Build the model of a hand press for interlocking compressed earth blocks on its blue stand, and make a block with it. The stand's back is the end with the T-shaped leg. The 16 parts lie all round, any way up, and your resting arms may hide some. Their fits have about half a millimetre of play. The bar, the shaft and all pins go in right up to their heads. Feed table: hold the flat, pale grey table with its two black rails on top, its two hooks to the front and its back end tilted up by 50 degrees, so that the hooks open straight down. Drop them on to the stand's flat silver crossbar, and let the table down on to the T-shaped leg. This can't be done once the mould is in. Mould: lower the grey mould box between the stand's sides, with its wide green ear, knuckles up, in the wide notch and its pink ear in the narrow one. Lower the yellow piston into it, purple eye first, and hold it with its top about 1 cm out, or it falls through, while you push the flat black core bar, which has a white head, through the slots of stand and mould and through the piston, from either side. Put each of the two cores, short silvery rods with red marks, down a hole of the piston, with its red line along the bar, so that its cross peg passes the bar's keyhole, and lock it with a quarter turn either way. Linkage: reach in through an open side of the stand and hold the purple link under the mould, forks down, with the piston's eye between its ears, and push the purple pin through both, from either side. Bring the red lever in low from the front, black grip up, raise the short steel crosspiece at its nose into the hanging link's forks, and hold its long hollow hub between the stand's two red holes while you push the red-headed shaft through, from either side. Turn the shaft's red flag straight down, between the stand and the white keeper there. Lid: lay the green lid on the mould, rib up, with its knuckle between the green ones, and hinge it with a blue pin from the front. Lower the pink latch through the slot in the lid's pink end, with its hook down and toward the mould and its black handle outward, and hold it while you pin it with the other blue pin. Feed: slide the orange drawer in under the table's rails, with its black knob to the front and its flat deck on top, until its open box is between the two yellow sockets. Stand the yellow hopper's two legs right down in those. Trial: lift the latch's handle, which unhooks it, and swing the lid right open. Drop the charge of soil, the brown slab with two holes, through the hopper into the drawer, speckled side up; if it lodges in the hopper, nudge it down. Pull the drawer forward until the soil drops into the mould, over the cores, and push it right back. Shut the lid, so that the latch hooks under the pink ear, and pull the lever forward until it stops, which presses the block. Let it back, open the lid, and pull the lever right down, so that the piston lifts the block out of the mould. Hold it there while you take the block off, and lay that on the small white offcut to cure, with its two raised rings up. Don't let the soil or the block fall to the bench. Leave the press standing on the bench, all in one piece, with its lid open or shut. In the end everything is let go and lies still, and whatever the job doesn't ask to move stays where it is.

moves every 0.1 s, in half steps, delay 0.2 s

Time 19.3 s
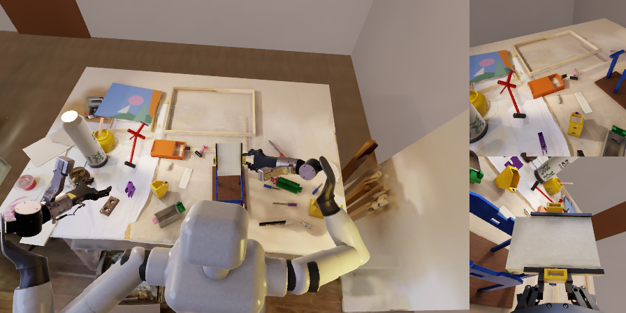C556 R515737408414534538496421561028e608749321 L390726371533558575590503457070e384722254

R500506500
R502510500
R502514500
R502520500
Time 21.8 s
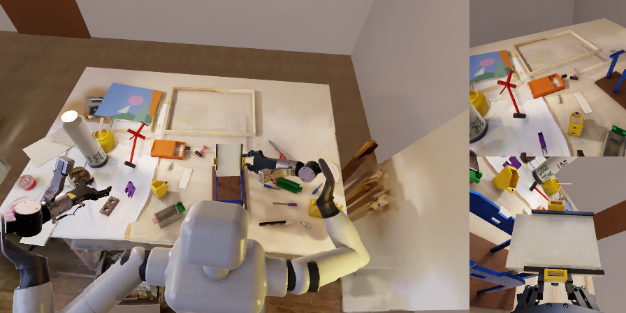C556 R515739408413531538498421561028e608750319 L390726371533558575590503457070e384722254

R502494502
R500500500500500500490
hold
hold
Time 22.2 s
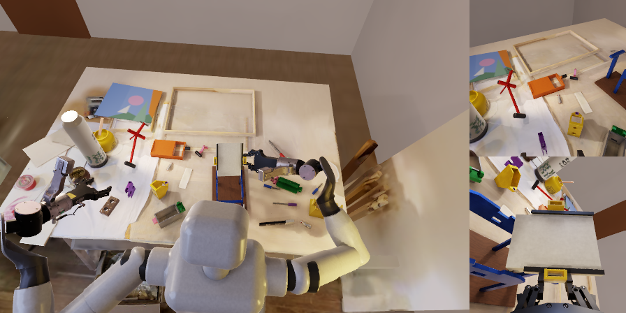C556 R515738408414534538497422563028e608749320 L390726371533558575590503457070e384722254

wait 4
R500498500500502498490
R500498500499504494490
R500498500499506492490
R500498500499508490490
R502500500499508488490
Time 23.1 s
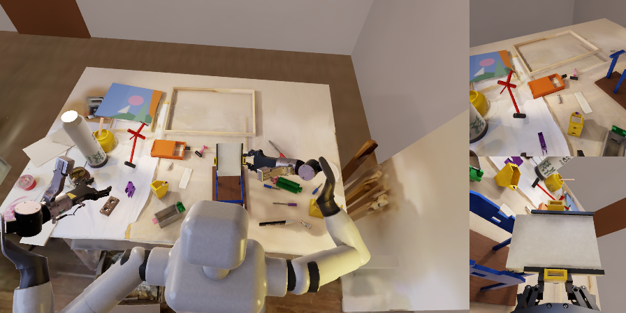C556 R515738408415536539496423563028e608749320 L390726371533558575590503457070e384722254

R502502500499506490490
R504508502499504492490
R504514502
R504520500
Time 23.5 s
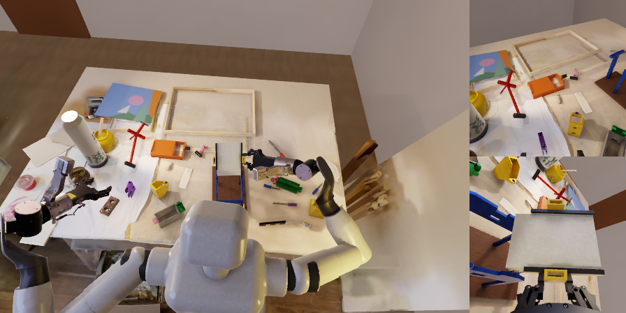C556 R515737408419540543495423564028e609747321 L390726371533558575590503457070e384722254

R502524500
R502526500
R500500500500500500490
R500500500
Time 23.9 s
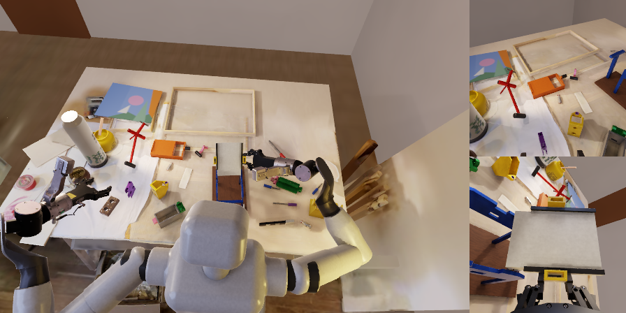C556 R515738408420540544496422563028e609747321 L390726371533558575590503457070e384722254

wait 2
R500498500
R498494498
R498490498500498498490
R498490496
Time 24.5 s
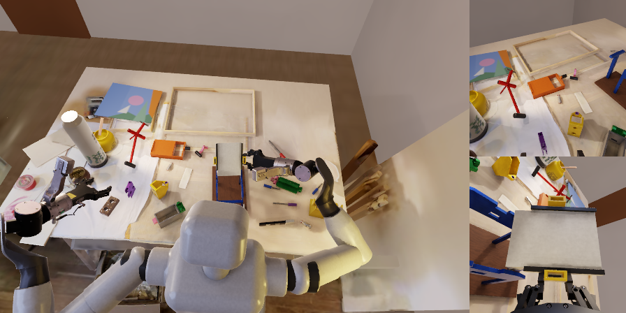C556 R515738408420541544496423563028e609747321 L390726371533558575590503457070e384722254

R498494500
R498502500
hold
hold
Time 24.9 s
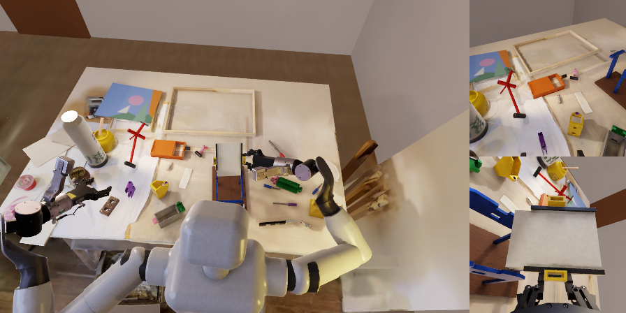C556 R515737408420542544494423563028e609747321 L390726371533558575590503457070e384722254

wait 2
R500498500502502498490
R500498500502504496490
R500498500501506494490
R502498500501508490490
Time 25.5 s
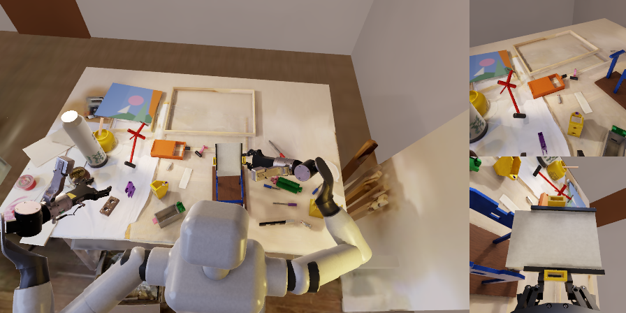C556 R515737408421542544494422563028e609747321 L390726371533558575590503457070e384722254

R502500500501508492490
R502504500499506492490
R504510502500504496490
R504516502
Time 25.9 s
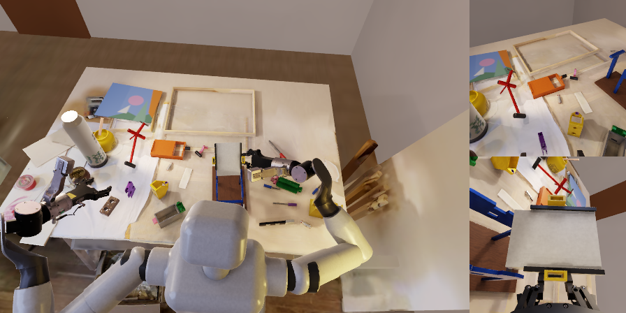C556 R514736408425545548494422562028e609746322 L390726371533558575590503457070e384722254

R504522502
R504524500
R500500500500500500490
R500500500
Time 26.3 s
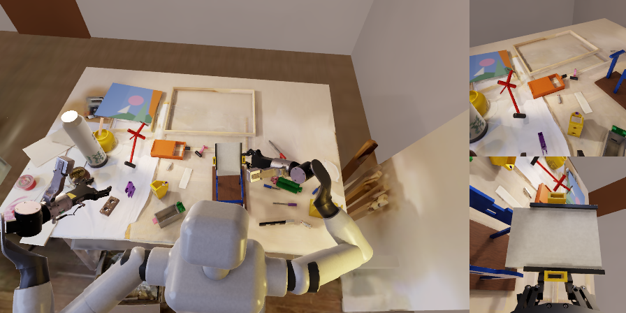C556 R515737409426544550495421561028e609746322 L390726371533558575590503457070e384722254

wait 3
R500500500
R500498500
R502496500
R504494500500504500490
R506494499500508498490
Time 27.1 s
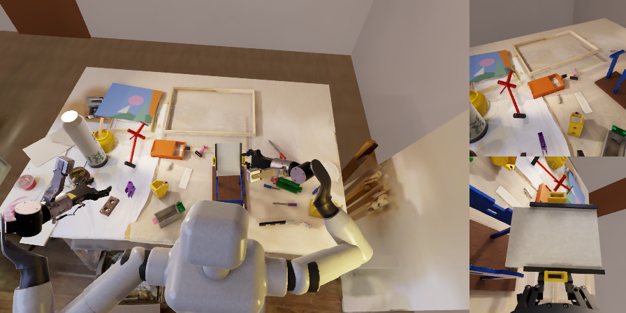C556 R515737408426544550494421561028e609746322 L390726371533558575590503457070e384722254

R506494497500512496490
R506496497500510498490
R504498498
R504500502
